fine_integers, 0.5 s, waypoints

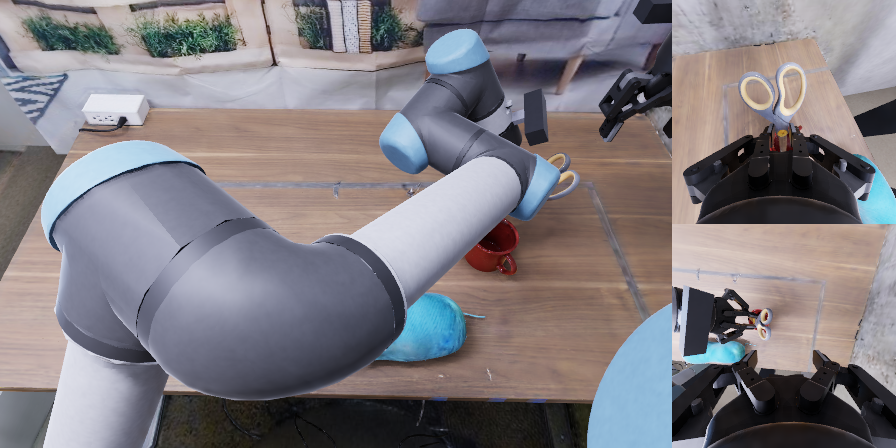R 559 -370 364, 0 0 -100, 9 -100 0, 85. L 591 -265 203, -13 -55 -83, -97 22 1, 23. Camera 91 47 795, 58 0 -81, 1 -100 0
55908,-36990,36408,-31366,-1344,-50,8479,59118,-26520,20284,16394,-20514,4922,2329

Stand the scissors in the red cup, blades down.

55901,-36999,36385,-31359,-1343,-37,8493,57846,-28735,20668,15781,-20570,5129,22
